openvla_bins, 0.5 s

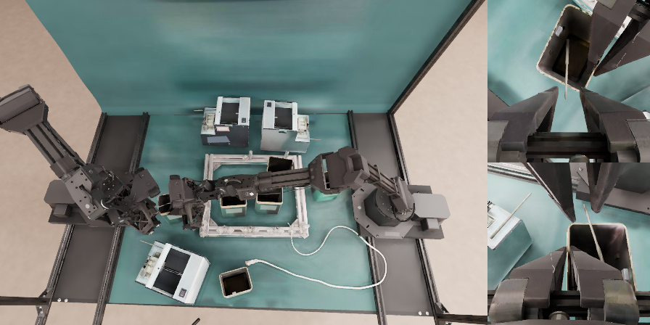R -224 153 881, -80 42 44, -22 -87 43, 3. L -266 137 860, 35 13 93, 65 68 -34, 21. Camera 979, 1 -45 -89

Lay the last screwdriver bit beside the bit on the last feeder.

128 128 128 128 128 128 0 128 128 129 128 128 128 78
